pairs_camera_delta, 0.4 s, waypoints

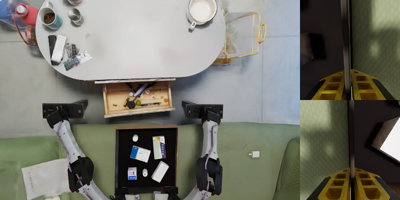R 92 508 1148, -29 -2 96, -1 -100 -3, 4. L -137 511 1147, 17 -3 98, 1 100 3, 4. Camera 1101, 7 8 -99

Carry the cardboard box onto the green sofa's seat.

R: position x=-6 y=-3 z=+4 rotation rx=+2.3 ry=-2.4 rz=+0.5 grip=-4 | L: position x=+1 y=-6 z=+5 rotation rx=+2.5 ry=+0.7 rz=-0.1 grip=-4
